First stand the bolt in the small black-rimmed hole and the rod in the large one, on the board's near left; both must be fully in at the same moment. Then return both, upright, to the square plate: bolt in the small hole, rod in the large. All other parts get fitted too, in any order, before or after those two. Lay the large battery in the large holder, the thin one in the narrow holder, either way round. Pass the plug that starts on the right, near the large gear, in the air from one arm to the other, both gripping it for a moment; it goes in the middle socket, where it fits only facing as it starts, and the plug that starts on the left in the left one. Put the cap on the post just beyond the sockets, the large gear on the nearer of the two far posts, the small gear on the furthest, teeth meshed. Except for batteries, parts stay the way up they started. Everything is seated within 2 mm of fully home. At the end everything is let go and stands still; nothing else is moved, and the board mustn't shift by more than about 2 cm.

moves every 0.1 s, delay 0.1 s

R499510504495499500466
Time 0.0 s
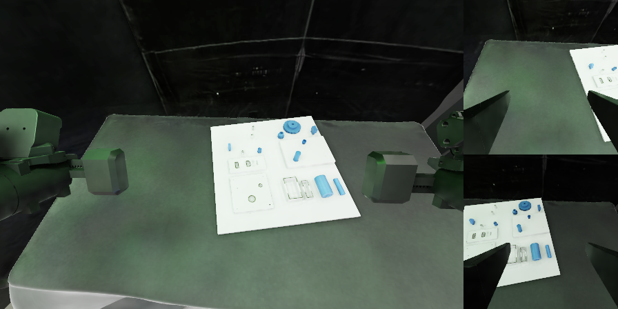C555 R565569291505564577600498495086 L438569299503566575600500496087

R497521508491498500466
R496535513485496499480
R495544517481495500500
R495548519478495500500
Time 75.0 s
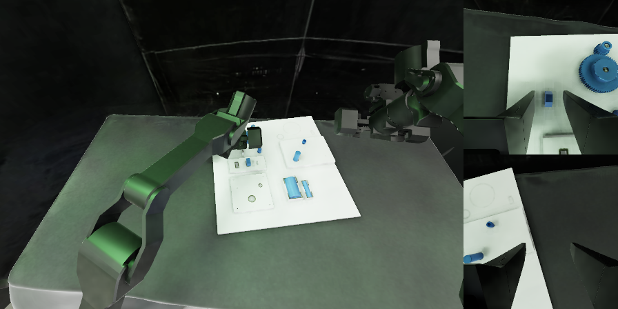C555 R582603334507590543599501483051 L493623350495580559600500507031

hold
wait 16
L501507500500501500490
L500512501500501500490
L501513500
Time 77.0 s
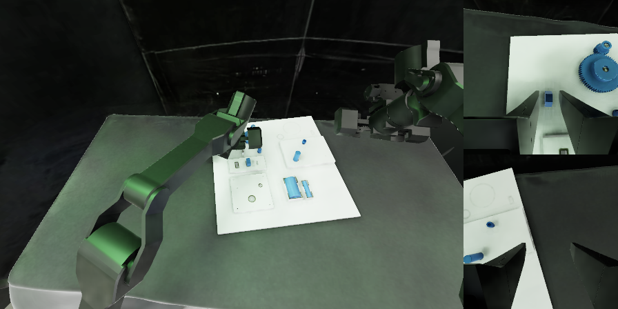C555 R582603334507590543599501483051 L493624350496580560600500507020

L501512500499501500500
L500507500499501500478
L500503500500501501481
L499501500500500501493
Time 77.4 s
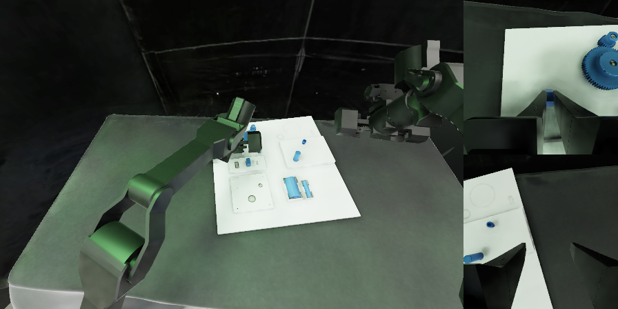C555 R582603334507590543599501483051 L493628350497581559600500506007

L499501500500500500494
L500500500500500500494
hold
hold
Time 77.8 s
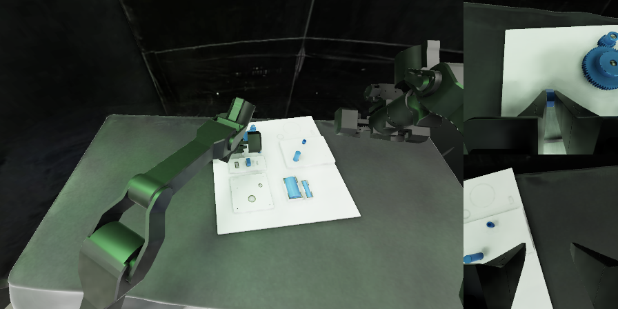C555 R582603334507590543599501483051 L493628350497581559600500505007

hold
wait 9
L500493499
L500485497500500499494
L506485482495498494494
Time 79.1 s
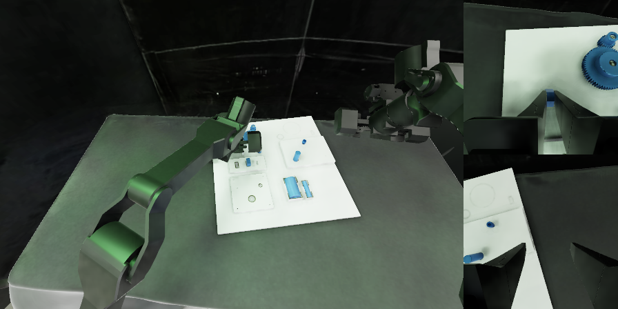C555 R582603334507590543599501483051 L493626350496581559600501505007

L510490467491496489494
L513498462490496487494
L511505463490497489494
L508506475493498493494
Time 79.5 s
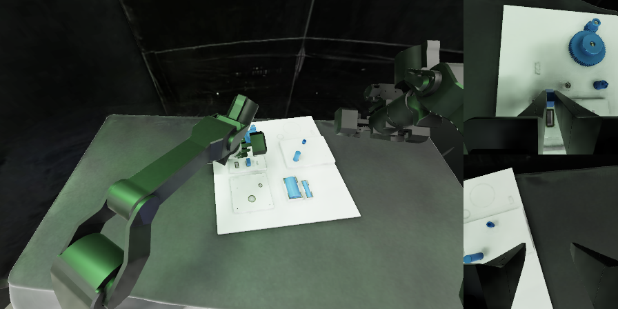C555 R582603334507590543599501483051 L497623338505586550599488511007

L505507485496498495494
L502504494
L500501498
hold
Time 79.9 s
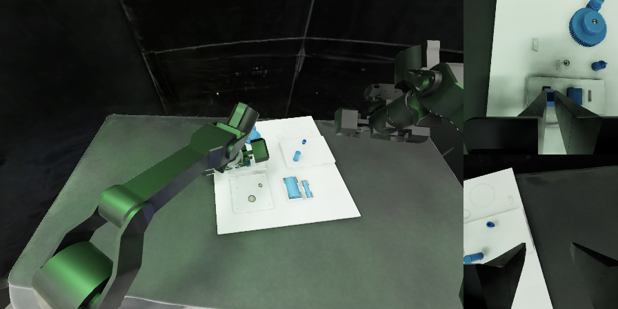C555 R582603334507590543599501483051 L498625333509589546598483514007

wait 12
L501502500
L501505499
L500505499
L499504500
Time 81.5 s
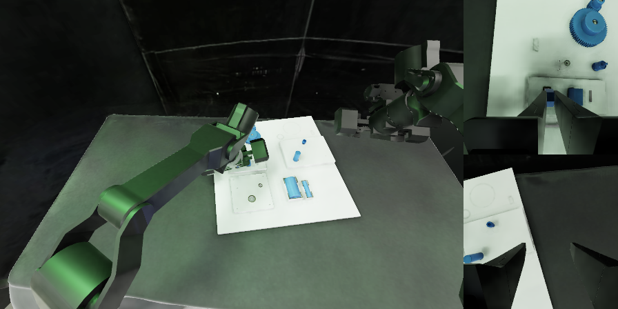C555 R582603334507590543599501483051 L498625333509588546598483514007

L498503500
L497502501
L497503500
L497503500
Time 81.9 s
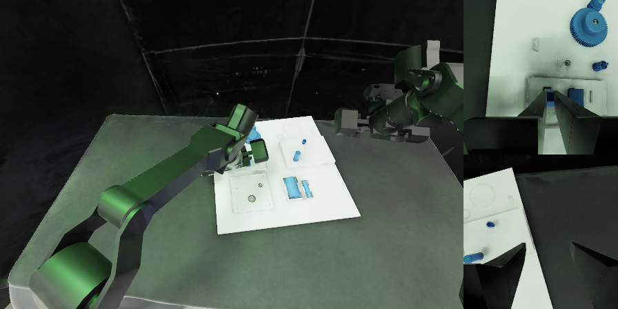C555 R582603334507590543599501483051 L498626333509588546597483514007

L498503500
L498502502
L500502502501500503494
L501503501502501505494
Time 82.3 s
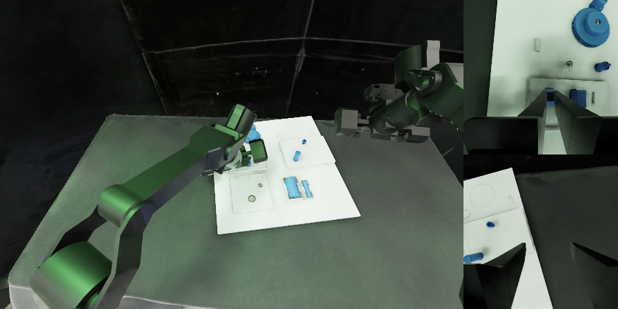C555 R582603334507590543599501483051 L498626333509588546598483514007

L502503500506501508494
L502503498508500510494
L501503499508500509494
L501503499506500508494
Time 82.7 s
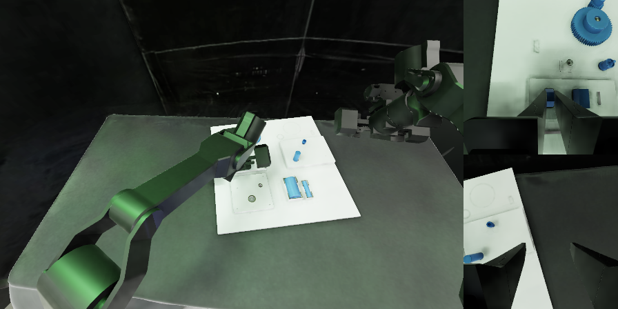C555 R582603334507590543599501483051 L499627333500585553599493512007

L501502499505500506494
L501502499504500505494
L500502500502500503494
hold
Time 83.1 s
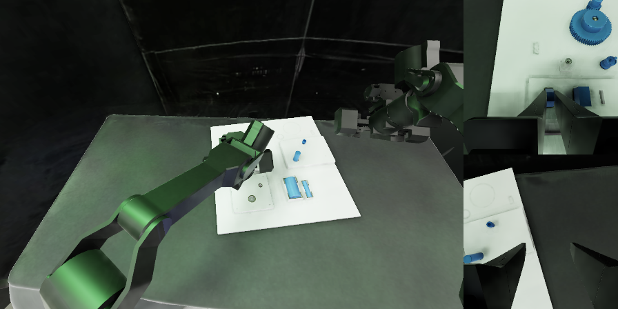C555 R582603334507590543599501483051 L499628333494581559599500511007

hold
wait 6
L500500499500500500518
L499500499500500500518
L499500500500500500516
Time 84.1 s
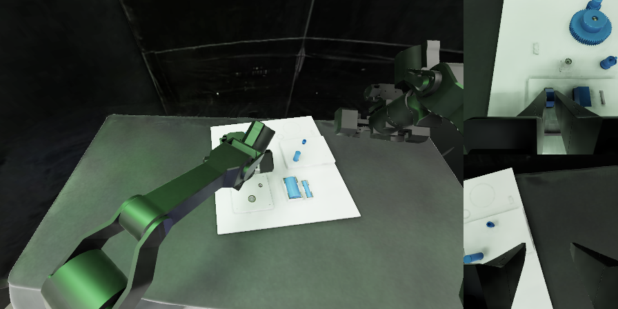C555 R582603334507590543599501483051 L499628333493581559599500511018

hold
L501491500
L500483499
L506478505501507500508
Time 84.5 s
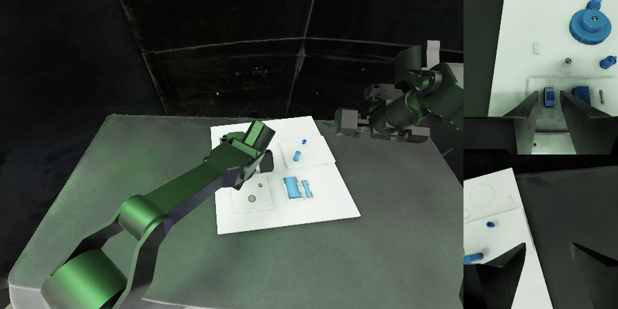C555 R582603334507590543599501483051 L499627333493581559599500511024

L514477511502514500508
L522484517503521500505
L526490521504525500500
L528497522504527501500
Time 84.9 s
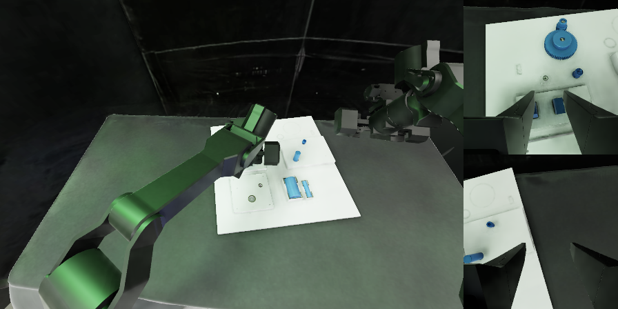C555 R582603334507590543599501483051 L506619337507579561599500490032

L529499521504527501500
L524502518504523500500
L521505516503521500500
L514509511502514500500
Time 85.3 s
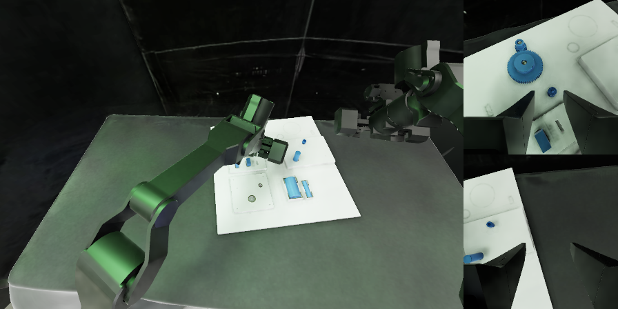C555 R582603334507590543599501483051 L517620345528577558590500456032

L508510507501507500500
L503508502
L500502501
hold
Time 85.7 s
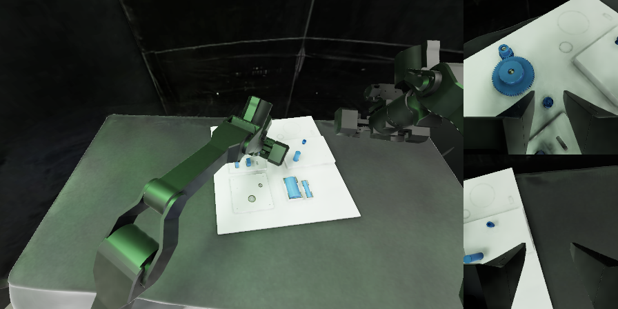C555 R582603334507590543599501483051 L520624347533577555585501448032

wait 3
L500506501501500500494
L500513500500501500494
L500515500
L500515500
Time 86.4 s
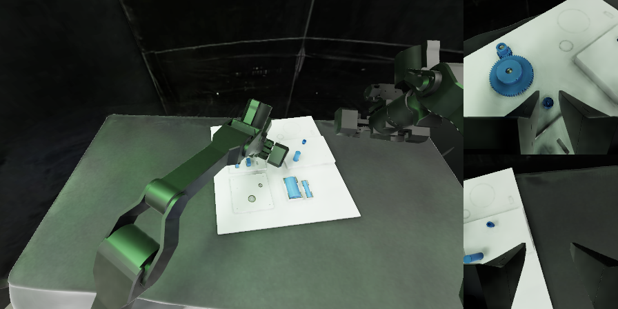C555 R582603334507590543599501483051 L520627347534576555585501447024

L500507501500500500473
L500503500500500500476
L500500500500500500489
L500501500500500500490
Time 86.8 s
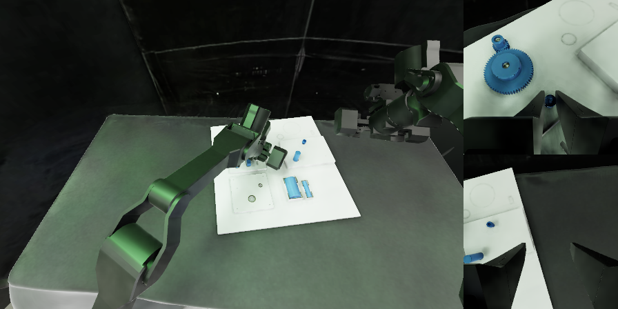C555 R582603334507590543599501483051 L520630347534576555585501447010

L500501500500500500490
L501501499500500500490
hold
hold
hold
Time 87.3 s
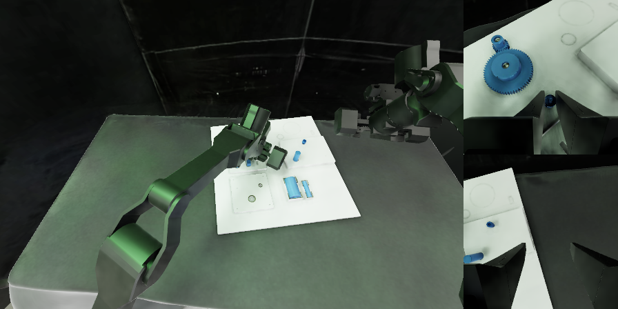C555 R582603334507590543599501483051 L520630347534576555585501447010

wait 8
L500493500
L499485500
L486481498500498500490
L474481496500496499490
L468492495500495500490
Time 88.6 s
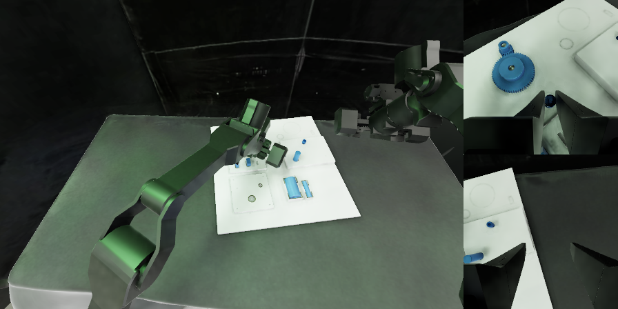C555 R582603334507590543599501483050 L517624346533576555585501448010

L468499496500495500490
L478505498500497500490
L486507499
L494503500
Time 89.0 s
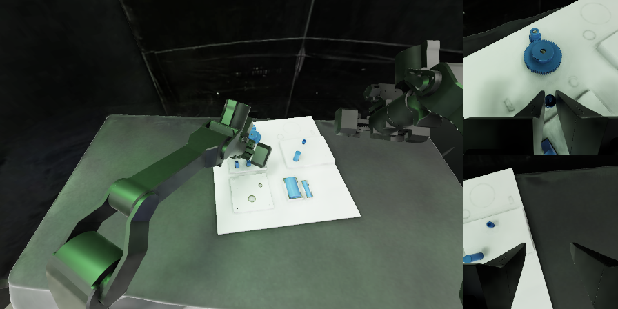C555 R582603334507590543599501483050 L506624345530577557588501453010

hold
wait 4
L500501500
L500503499
L500504499
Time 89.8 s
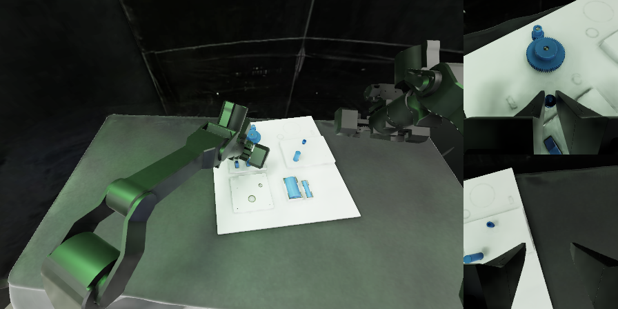C555 R582603334507590543599501483050 L505625345530576557588500453010

L500503500
L500502501
hold
L500502501
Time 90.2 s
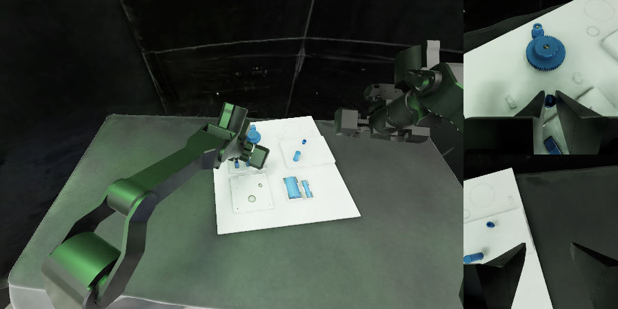C555 R582603334507590543599501483050 L505626345530576557588500453010

L501501501
L500502500
L500502498
L499503499
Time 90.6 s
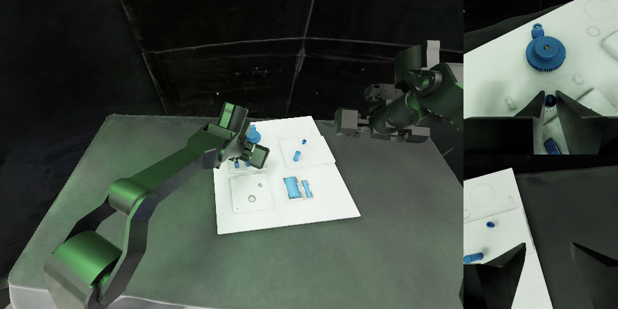C555 R582603334507590543599501483050 L505626345530576557588500453010

L500502500
L500503501
L501503501
L501502500
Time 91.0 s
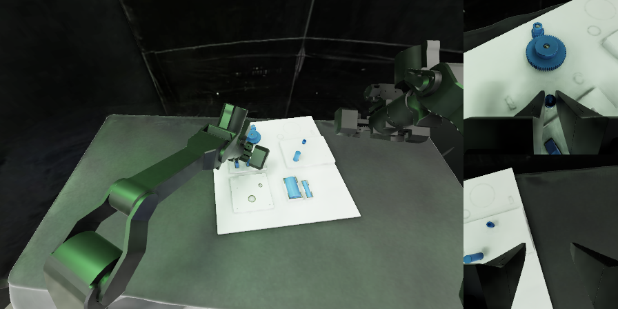C555 R582603334507590543599501483050 L505627345530576557588500453010

hold
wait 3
L501501500500500500516
L500500501500499500516
L499500500500499500516
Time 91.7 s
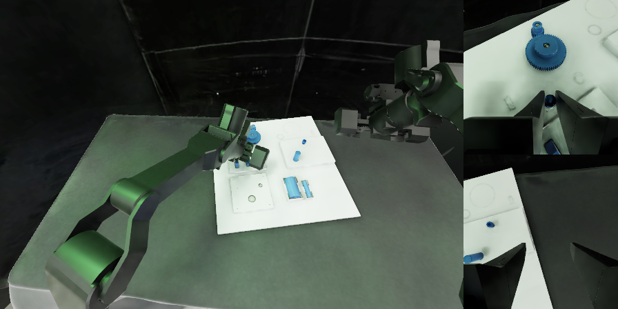C555 R582603334507590543599501483050 L505627345530576557588500453020

hold
L500491500
L500482500
L500469499
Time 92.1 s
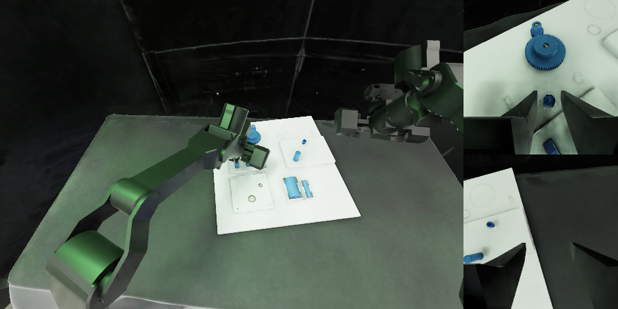C555 R582603334507590543599501483050 L506625345530577557588500453026

L498463499
L494461494498499501524
L487461489497499501524
L475470477494497503513
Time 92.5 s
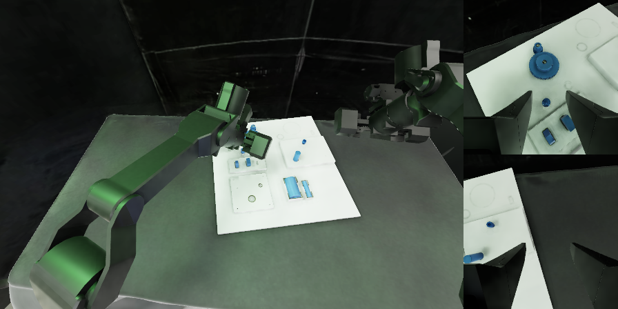C555 R582603334507590543599501483050 L504611343529578556588500453046

L465480468492496504500
L459493462490495505500
L457500460490495504500
L461503463491495504500
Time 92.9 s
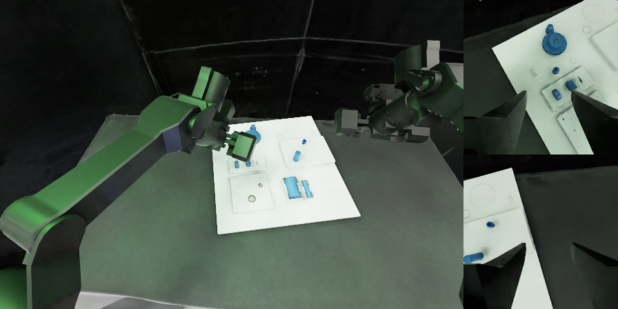C555 R582603334507590543599501483050 L491604331522585548591500458050

L466503467492496504500
L475502476494497503500
L483501484496498502500
L492500493
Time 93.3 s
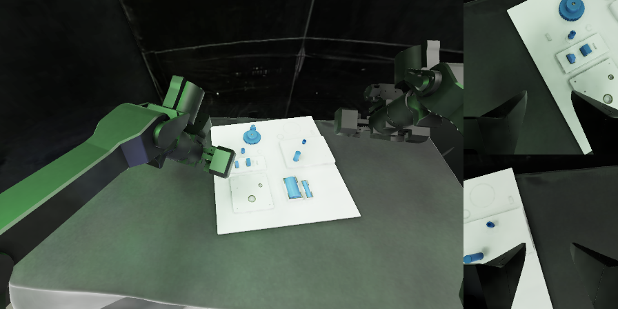C555 R582603334507590543599501483050 L478604320516590541593500463050

L498500498
hold
hold
hold
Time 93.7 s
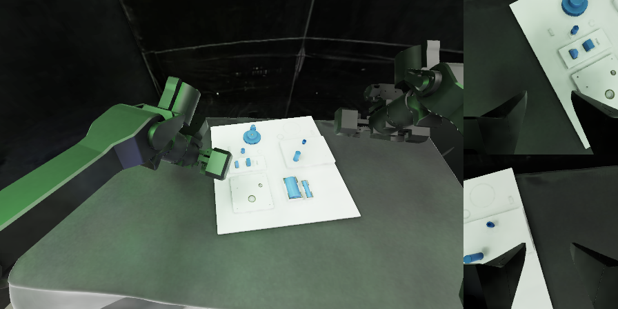C555 R582603334507590543599501483050 L477604319515591540593500463050

hold
hold
hold
hold
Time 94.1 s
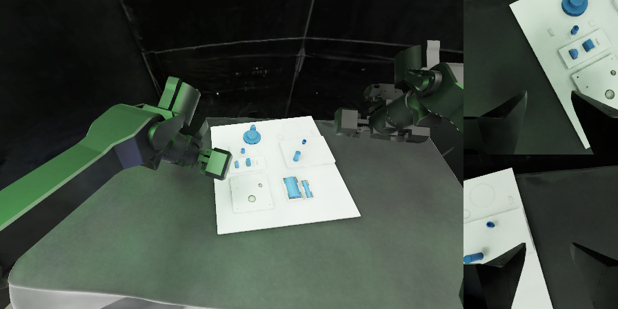C555 R582603334507590543599501483050 L477604319515590540593500463050

hold
hold
hold
hold
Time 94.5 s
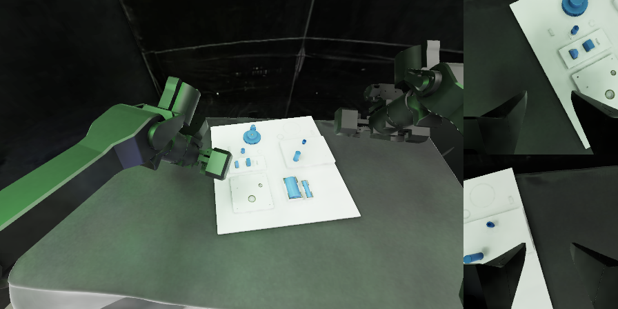C555 R582603334507590543599501483050 L477604319515590540593501463050

hold
hold
hold
hold
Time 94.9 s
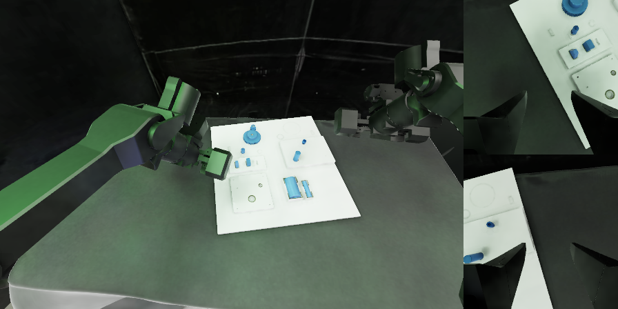C555 R582603334507590543599501483050 L477604319515590540593501463050

done
